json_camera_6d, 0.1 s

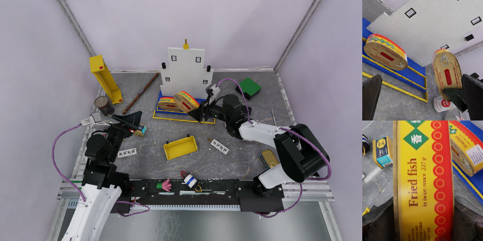R 56 -49 812, -84 -34 42, 55 -49 68, 43. L -194 -15 701, 19 -86 48, 58 -30 -75, 84. Camera 857, -3 -49 -87
{"right": {"position": [0.056, -0.049, 0.812], "rotation": [0.022, -0.798, -0.602, 0.546, -0.495, 0.676], "gripper": 0.043}, "left": {"position": [-0.194, -0.015, 0.701], "rotation": [-0.789, -0.423, -0.445, 0.585, -0.299, -0.754], "gripper": 0.084}}

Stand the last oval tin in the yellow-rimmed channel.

{"right": {"position": [0.092, -0.034, 0.848], "rotation": [-0.216, -0.753, -0.621, 0.366, -0.652, 0.664], "gripper": 0.000}, "left": {"position": [-0.204, -0.020, 0.693], "rotation": [-0.807, -0.340, -0.482, 0.574, -0.265, -0.774], "gripper": 0.084}}
